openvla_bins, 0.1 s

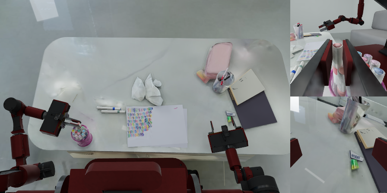R 368 123 1288, -2 -69 72, 95 -23 -19, 92. L -311 125 1234, 97 23 -11, -26 88 -40, 12. Camera 1319, 0 -43 -90

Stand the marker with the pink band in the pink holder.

128 128 128 128 128 128 254 129 128 127 128 128 128 74
